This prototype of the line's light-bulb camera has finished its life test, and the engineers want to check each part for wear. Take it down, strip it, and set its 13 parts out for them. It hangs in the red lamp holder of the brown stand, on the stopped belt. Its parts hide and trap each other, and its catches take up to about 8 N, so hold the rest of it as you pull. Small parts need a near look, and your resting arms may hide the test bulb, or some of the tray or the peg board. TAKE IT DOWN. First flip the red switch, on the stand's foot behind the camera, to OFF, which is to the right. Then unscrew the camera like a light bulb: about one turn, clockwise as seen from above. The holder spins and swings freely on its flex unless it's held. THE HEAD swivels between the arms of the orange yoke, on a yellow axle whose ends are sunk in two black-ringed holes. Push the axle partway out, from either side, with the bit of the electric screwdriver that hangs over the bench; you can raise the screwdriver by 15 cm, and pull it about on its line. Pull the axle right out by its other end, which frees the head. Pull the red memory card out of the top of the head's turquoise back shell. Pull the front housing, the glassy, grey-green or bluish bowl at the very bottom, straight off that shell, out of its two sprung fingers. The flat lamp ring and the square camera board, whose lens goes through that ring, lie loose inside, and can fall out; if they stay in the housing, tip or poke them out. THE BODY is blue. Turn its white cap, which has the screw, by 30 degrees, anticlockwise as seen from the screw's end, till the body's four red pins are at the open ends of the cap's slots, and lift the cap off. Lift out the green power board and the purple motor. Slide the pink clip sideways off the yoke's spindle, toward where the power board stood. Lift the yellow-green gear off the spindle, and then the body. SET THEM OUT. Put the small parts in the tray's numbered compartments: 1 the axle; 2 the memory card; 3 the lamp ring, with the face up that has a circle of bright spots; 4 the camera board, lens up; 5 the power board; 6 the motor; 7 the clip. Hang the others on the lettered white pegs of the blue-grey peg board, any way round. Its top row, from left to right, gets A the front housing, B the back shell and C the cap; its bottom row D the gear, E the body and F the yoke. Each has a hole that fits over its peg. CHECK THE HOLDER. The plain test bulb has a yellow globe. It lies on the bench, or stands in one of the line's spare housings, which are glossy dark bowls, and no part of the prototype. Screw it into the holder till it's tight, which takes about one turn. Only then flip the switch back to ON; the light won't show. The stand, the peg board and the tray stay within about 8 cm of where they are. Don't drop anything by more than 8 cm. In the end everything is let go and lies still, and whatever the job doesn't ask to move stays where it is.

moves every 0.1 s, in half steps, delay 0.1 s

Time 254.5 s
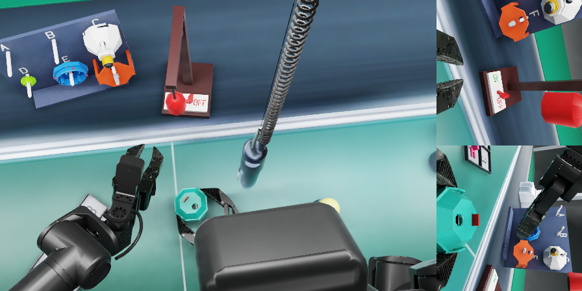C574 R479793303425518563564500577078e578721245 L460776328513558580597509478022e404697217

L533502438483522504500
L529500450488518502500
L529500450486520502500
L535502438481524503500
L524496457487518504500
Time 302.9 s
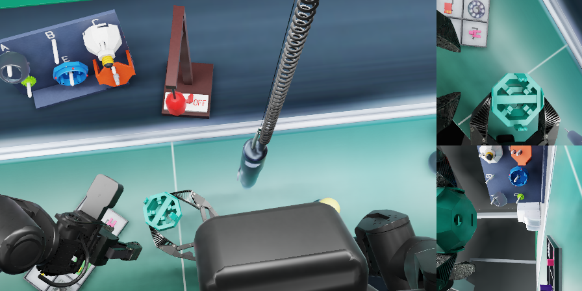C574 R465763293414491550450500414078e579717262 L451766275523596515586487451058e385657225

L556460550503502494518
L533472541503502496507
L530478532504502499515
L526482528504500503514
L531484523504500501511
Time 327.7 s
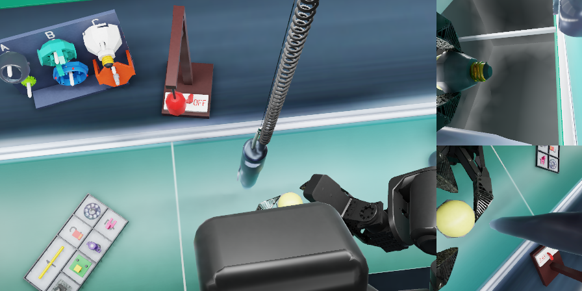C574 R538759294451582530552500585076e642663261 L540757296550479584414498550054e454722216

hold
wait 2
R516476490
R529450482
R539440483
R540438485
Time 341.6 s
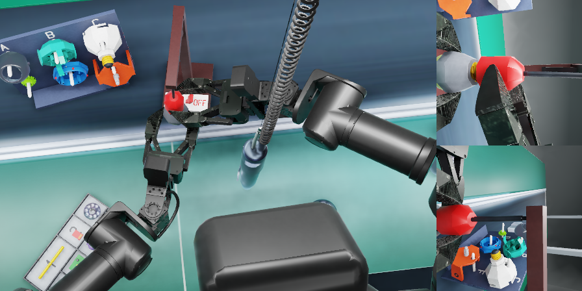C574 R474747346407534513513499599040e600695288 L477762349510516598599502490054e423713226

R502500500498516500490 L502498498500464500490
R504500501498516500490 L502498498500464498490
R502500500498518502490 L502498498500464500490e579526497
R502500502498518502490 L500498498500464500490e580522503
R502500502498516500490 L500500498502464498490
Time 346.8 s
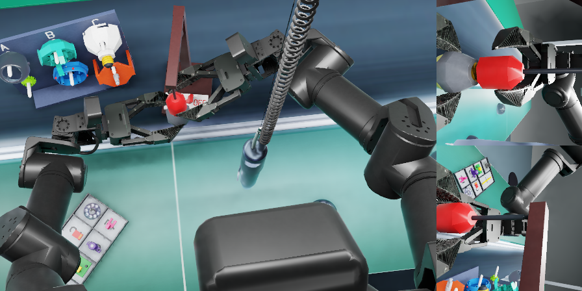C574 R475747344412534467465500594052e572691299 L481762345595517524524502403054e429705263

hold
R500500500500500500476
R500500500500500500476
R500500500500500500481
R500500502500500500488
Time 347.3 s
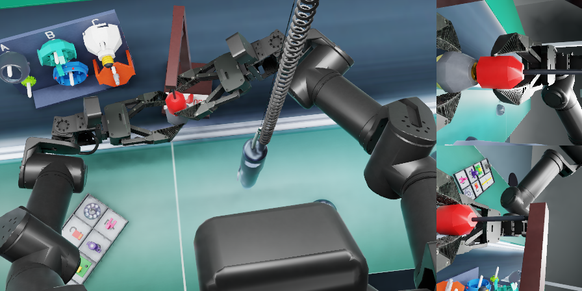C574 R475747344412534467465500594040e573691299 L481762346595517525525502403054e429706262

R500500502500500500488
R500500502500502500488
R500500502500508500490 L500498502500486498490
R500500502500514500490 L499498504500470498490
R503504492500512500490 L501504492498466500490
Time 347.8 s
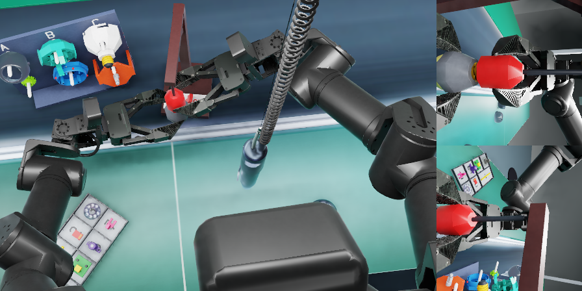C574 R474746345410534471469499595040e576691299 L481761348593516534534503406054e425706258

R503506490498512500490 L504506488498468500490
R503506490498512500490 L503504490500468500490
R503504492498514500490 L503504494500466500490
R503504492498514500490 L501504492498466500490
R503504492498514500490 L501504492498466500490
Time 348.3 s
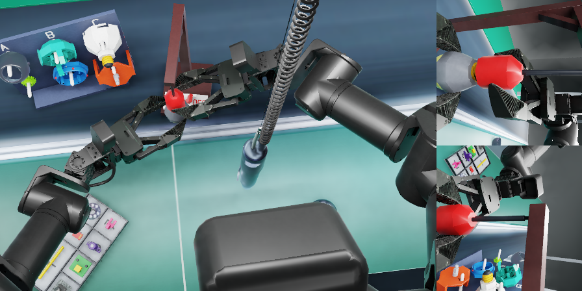C574 R474747346407534484482499598040e586693296 L480761348577516562563502422054e415706240

R503504494498514500490 L501504494498466502490
R503504494498514500490 L501504496500468502490
R503504494498514500490 L501504496500468500490e514514458
R503504494498514500490 L501504496500466500490e520518458
R503504494498514500490 L499502496498464500490
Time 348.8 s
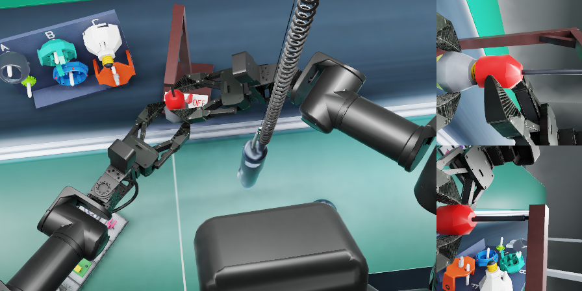C574 R474747346406534497496499600040e594694292 L479761349553516583584503446054e414707229

R503504494498514500490 L499504496498466500490
R503504496498514500490 L498502498500466500490
R503502496498514500490 L498502498500464500490
R503502496498514500490 L498502498500464500490
R503504496500514500490 L498502498500466502490
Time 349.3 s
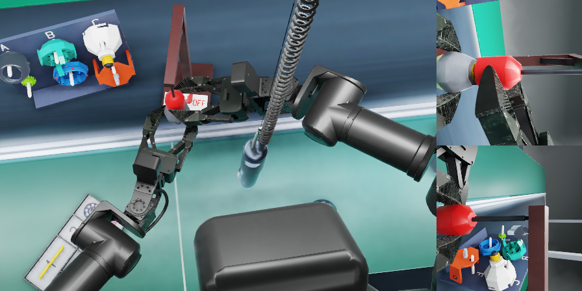C574 R474747346407534510510500599040e599695289 L478761349522516596597502477054e422712223

R503504496500514500490 L498502498500466502490
R503502496498514500490 L498502498500464500490e567528485
R503502496498514500490 L498502498500464500490e572528488
R503502496500514500490 L496502497500464500490
R502502498500516502490 L496502497500464502490
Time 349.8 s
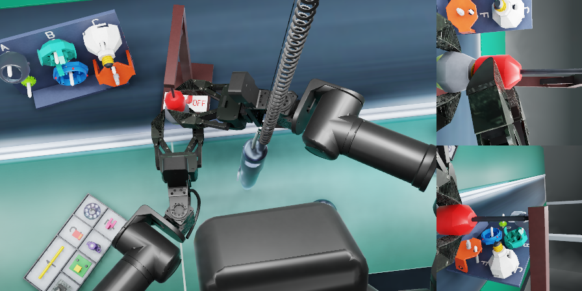C574 R474747347409534523524499597040e602696286 L477761349490516598599501510054e437719220

R502502498498516502490 L496502499500464502490
R504502499498514500490 L498500500500466502490
R504500501500514500490 L496500499500466502490
R504500499500508500490 L498502502499480504490e528504528
R502500498 L499500504501494504490e499500520
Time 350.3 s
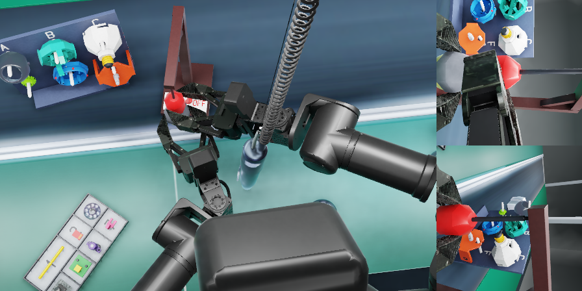C574 R474747346412534534536499593040e603698283 L475761348460517590591501540054e453722223

hold
hold
hold
hold
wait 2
R502502498498500500519
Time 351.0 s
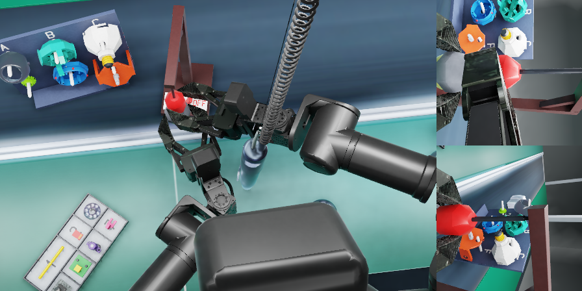C574 R475747347413534535537499593040e603698283 L476761348459516590591501542054e454723226

R502502498498500500519
R500502498500500500516
R500504498500500500507
hold
hold
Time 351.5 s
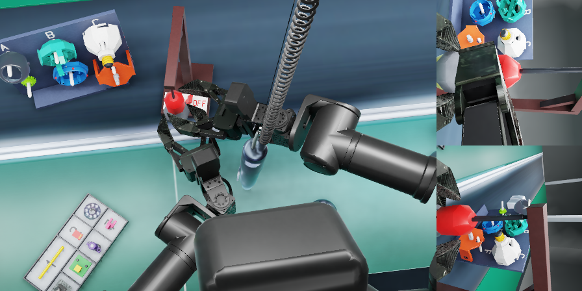C574 R475747347413534535537500593058e603698283 L475761349458516590591502542054e452722226

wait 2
R500500498500492500500 L504500501500516500490
R498500498500486500500 L506500501500532500490
R501498506502486500500 L500500498500536500490
R499496504502484500500 L503500496498536500490
R499498504500484498500 L503500496498536500490
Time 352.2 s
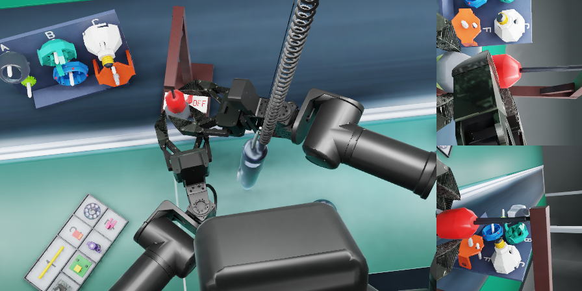C574 R475748345409534526527500596058e603697284 L476761349479516597598503521054e442720223

R497496506502484500500 L503500496500536500490
R497494506502484500500 L503500496500534500490
R499498504500486500500 L503500496500534500490
R497494504502486500500 L502500498500536500490
R497498504502484500500 L500500500500536500490
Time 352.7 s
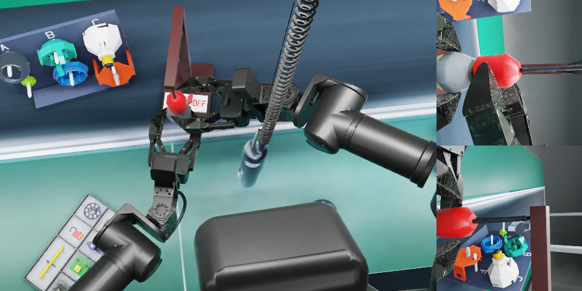C574 R475747345407534512513501599058e600696288 L478761349512516598599502487054e425714222

R497496504502484500500 L498500500500534500490
R499496506502484498500 L498500500500534500490
R497496504500484500500 L498500500500534500490
R497496506500486500500 L496500501500534500490
R497498504502484500500 L496500501500534500490
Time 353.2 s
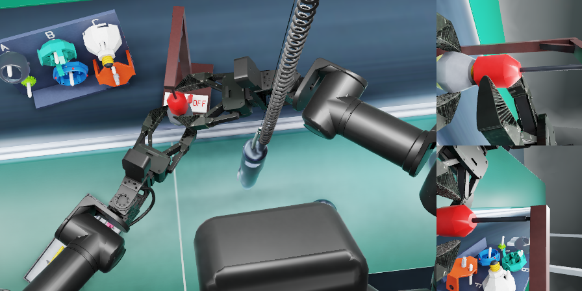C574 R475747345406534498498500600058e596694291 L480761348542516590591502458054e416709226

R497496504502484500500 L494500501500534500490
R497496504502486500500 L496500501500534500490
R495496503502484500500 L495500503500532500490
R497498504500484500500 L495500503500532500490
R495496505500484500500 L495500503500534500490
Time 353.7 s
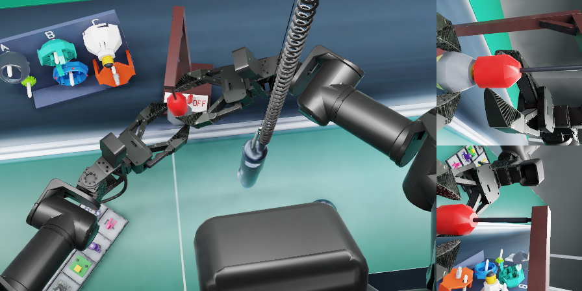C574 R475748344407534483482500598058e588693295 L481761347571516568569502427054e413706235

R495496503502484500500 L495498503500534500490
R495496503502486500500 L495498505500532500490e529508551
R495496503502486500500 L497498506500532500490e536508558
R495496503502484500500 L497496508500530498490
R495496505500490500493 L495496509500532498490
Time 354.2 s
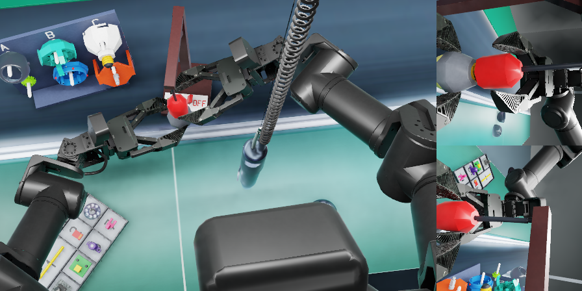C574 R475748343411534469467500594058e577692298 L482762344590517540540502409054e419707248

R493494507500500500493 L497498508500532500490
R495494505502502500494 L496496514500516500490
R499496504 L498496514
L497498504
hold
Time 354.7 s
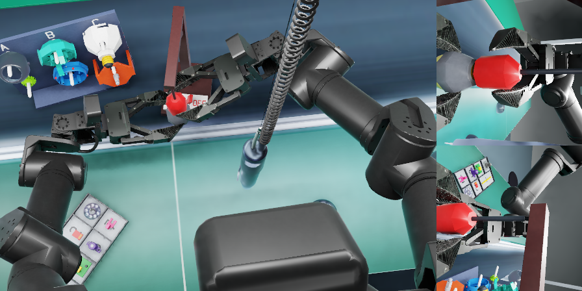C574 R475747344412534467465500594052e573691299 L481761345596517523523502403054e429706263

hold
hold
hold
hold
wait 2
R500500500500500500476
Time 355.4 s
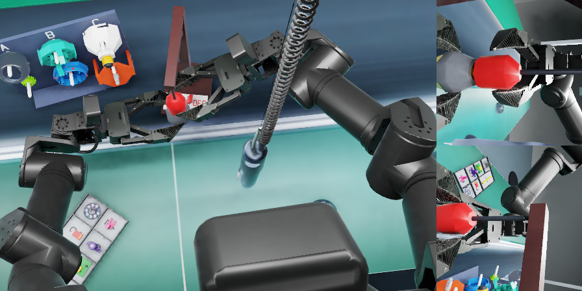C574 R475747344412534468465499594052e573691299 L481761345596517524524502403054e429706263

R500500500500500500476
R500500500500500500481
R500500502500500500485
R500500502500500500485
R500500502500500500485
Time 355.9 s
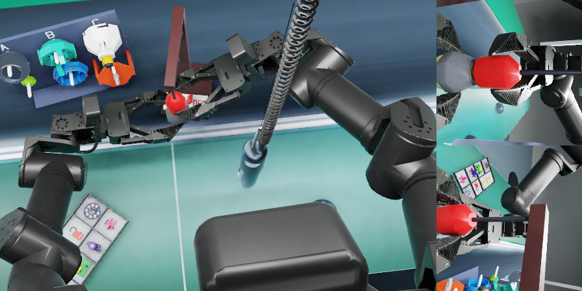C574 R475747344412534467465499594043e574691299 L481761345596516524524502403054e428706261

R500500502500506500490 L500500502502484500490
R499500504500514500490 L499498504502470500490
R501504494498514500490 L501502492498468500490
R503504492498514500490 L503504490498466500490
R503504494498514500490 L503502492500466500490
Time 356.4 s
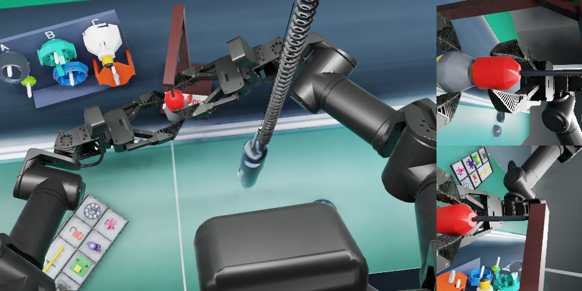C574 R474747345409534476474499597043e581692298 L480761348588516545545503411054e419707248

R503504494498514500490 L501502492498466498490
R503502496498514502490 L501502496498466498490
R503502496498514502490 L501502496500466500490
R503502496498514500490 L501500496500466500490
R503502496498514500490 L501502496498466500490
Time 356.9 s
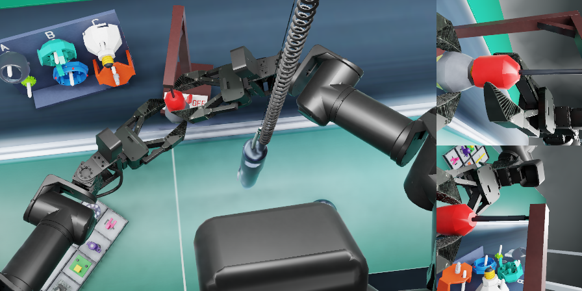C574 R474747345407534489487499599043e590693294 L480761348569516571572503430054e414707233

R502502498498516502490 L498500498500466500490e515514454
R502502498498516502490 L498500498500466500490e522518457
R502502498498514500490 L498500498498464498490
R502502498498514500490 L500500498500464498490
R502500498498514500490 L498500500500464500490
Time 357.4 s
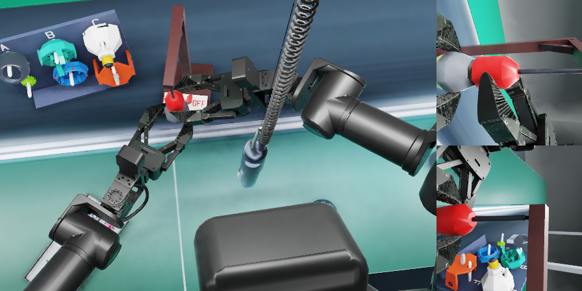C574 R474747346406534502501499600043e596694291 L478761349542516589590502457054e418710223

R502500498498516502490 L498500500500464500490
R502500498498516502490 L498500500500464500490
R502502498498514502490 L498500498500466498490
R502502498498514500490 L498500498500466500490
R504502499498514500490 L498500500500464500490
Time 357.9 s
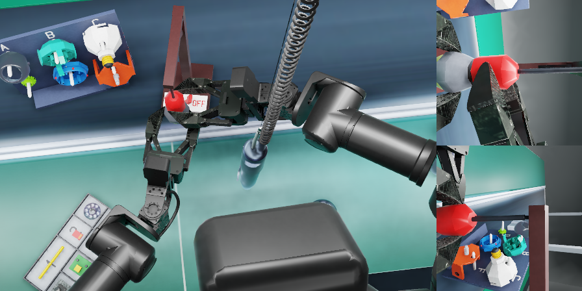C574 R474747346407534515515499599043e600696288 L477760349510516598599503489054e428716219

R504500501498514502490 L498500500500464500490e572526492
R504500501498516502490 L498500500500464500490
R502502498498516500490 L496500499500464498490
R502502498500514500490 L496500499500464500490
R502500500500514502490 L496500499500464502490
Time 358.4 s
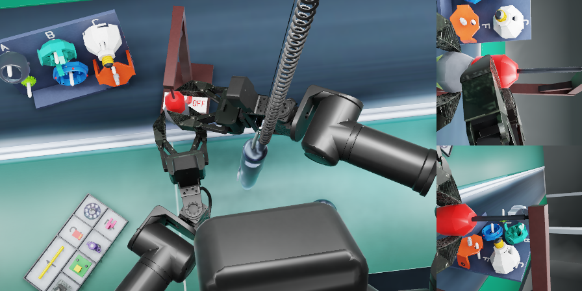C574 R474747346410534528529500596043e602697285 L476760348478516596597502522054e445721218

R504500503500516502490 L496498501500464500490e551508541
R502500500498510500490 L498498502500480500490e522504533
L501498504
hold
hold
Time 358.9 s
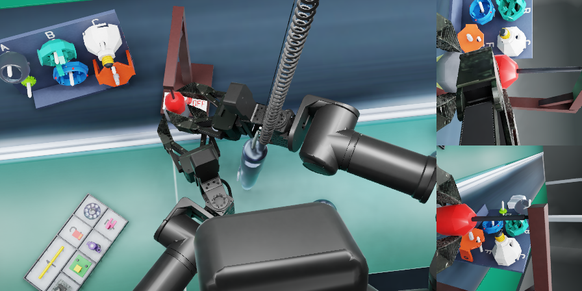C574 R474747346413534535537500593043e603698283 L475760348460516590592502540054e454723223

hold
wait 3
R502500500500500500516
R502500500500500500516
R500500500502500500513
R496500497500498500506
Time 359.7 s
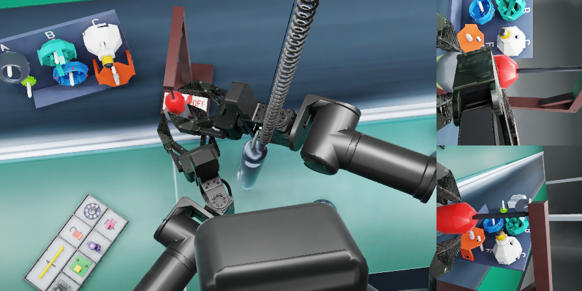C574 R475747347413534535537500593054e603698283 L475760348460516590592502540054e454723223

hold
hold
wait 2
R500500500500494500500 L502498502500514500490
R500500498500486500500 L506498503500530500490
R500498502502484500500 L502500498500536500490
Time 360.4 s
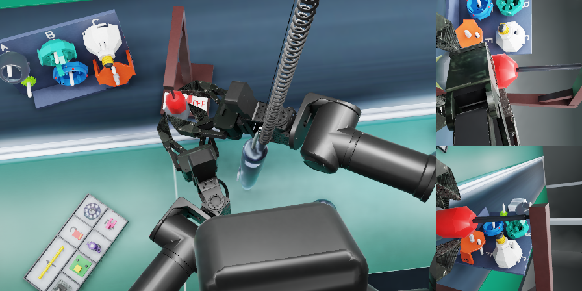C574 R475747346412535531533501594058e603698283 L476760349467516593594502533054e450722223

R500498502502484500500 L505500497500536500490e420482491
R500498500500484500500 L503500496500536500490e424478495
R500498500500482500500 L504500499500536500490
R500498502502482500500 L502500498500536500490
R500498502500484500500 L500500498500536502490
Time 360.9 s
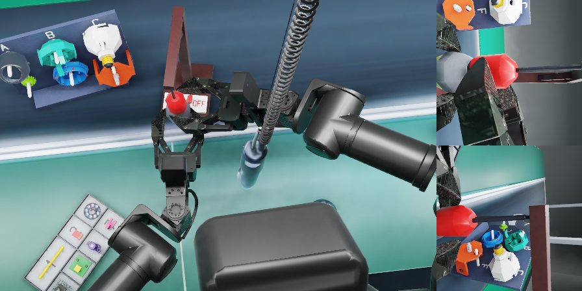C574 R475747346408534518519500598058e601696287 L478760349500516599600502500054e432717220

R498498500500484500500 L498500498500534502490
R498498500500484500500 L500500498500534500490
R500500500500482500500 L500500500500534500490
R500498500502482500500 L498500500500534500490
R500498502502484500500 L498500500500536500490
